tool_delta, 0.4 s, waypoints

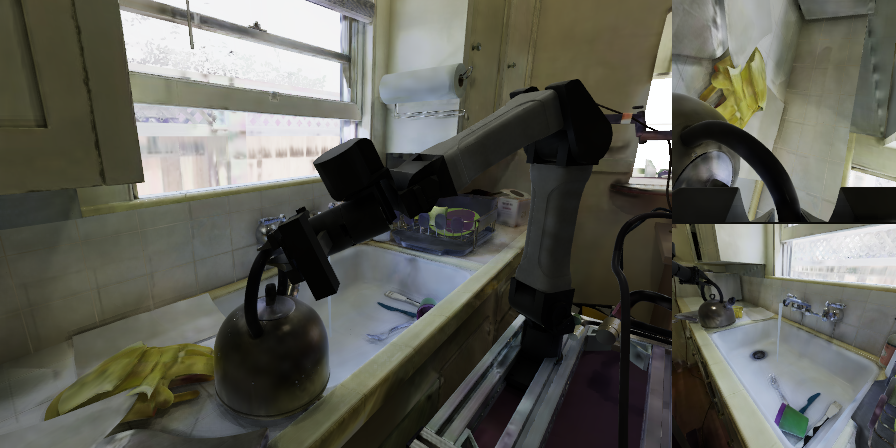R -104 172 479, -89 44 14, -43 -90 7, 18. Camera 408, 0 25 97, 100 0 0

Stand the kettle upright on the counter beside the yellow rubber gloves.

R500489505499502501482
